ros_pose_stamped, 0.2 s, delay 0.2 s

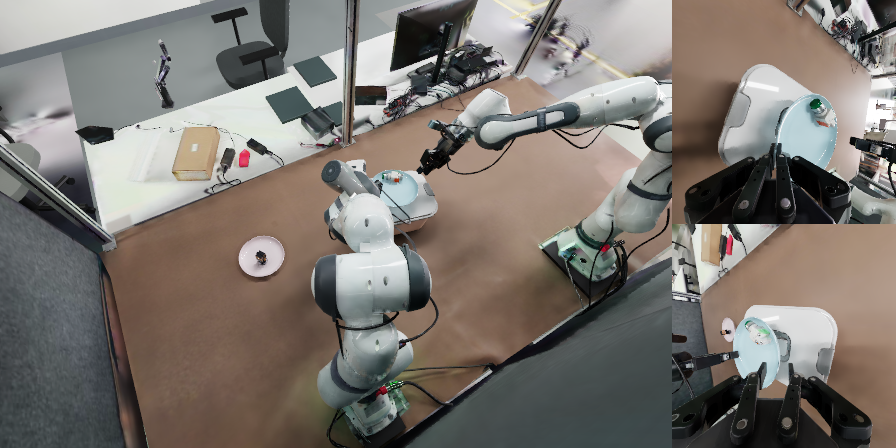R 483 -40 275, 7 55 -83, -10 -83 -55, 36. L 484 167 233, 4 -56 -83, 12 -82 56, 2. Camera -68 648 1243, 45 -25 -86, -49 -87 0
right_pose: {position: {x: 0.4826, y: -0.0396, z: 0.2751}, orientation: {x: -0.956, y: 0.060, z: -0.018, w: 0.287}}
right_gripper: {position: 0.0356}
left_pose: {position: {x: 0.4836, y: 0.1673, z: 0.2328}, orientation: {x: 0.954, y: 0.061, z: 0.003, w: 0.293}}
left_gripper: {position: 0.0025}

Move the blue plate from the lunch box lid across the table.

right_pose: {position: {x: 0.4827, y: -0.0395, z: 0.2751}, orientation: {x: -0.956, y: 0.060, z: -0.018, w: 0.287}}
right_gripper: {position: 0.0365}
left_pose: {position: {x: 0.4893, y: 0.1697, z: 0.2375}, orientation: {x: 0.955, y: 0.062, z: 0.019, w: 0.290}}
left_gripper: {position: 0.0000}
